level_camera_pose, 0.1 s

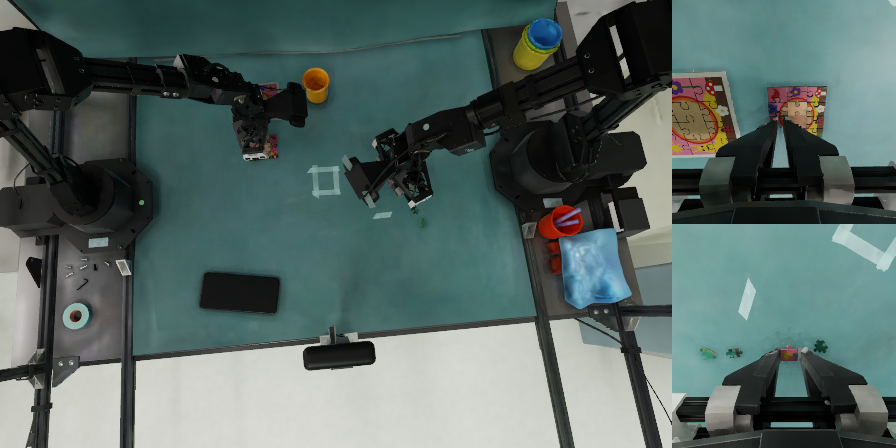R 118 821 273, -6 100 -1, -48 -2 88, 17. L -181 845 383, 0 100 0, 10 0 -99, 5. Camera 861, -1 98 21, 100 1 0
R530705318494600499452498588017 L455711346500600500510500401005

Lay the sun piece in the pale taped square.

R524706319495600500429497570013
